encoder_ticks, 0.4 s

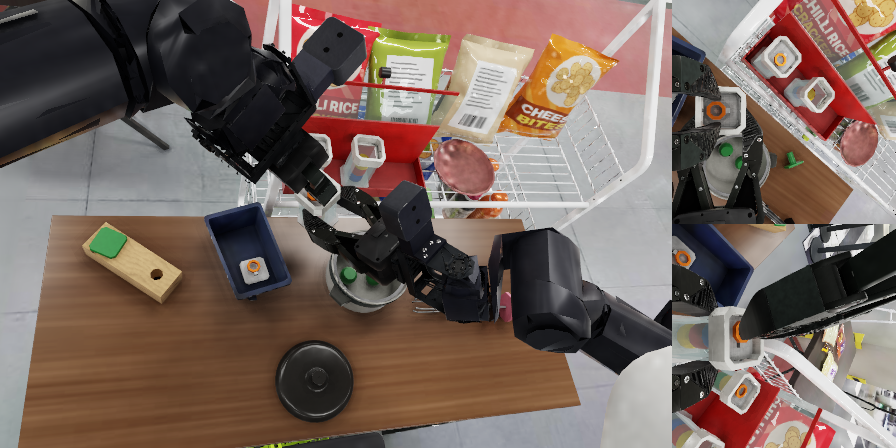R joints -31 -37 53 -124 -52 48 -33, 480 24 149, 73 46 -50, 61 -76 19, 40. L joints -94 43 -91 -99 109 61 12, 474 42 207, 18 -46 -87, -78 -61 16, 25. Camera 157 204 747, 42 -29 -86, -15 -96 25
1697,1631,2655,639,1455,2593,1675,40,980,2533,1018,922,3293,2739,2186,25

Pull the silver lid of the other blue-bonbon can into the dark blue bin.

1697,1631,2654,639,1454,2594,1675,25,995,2527,1011,924,3277,2726,2182,24
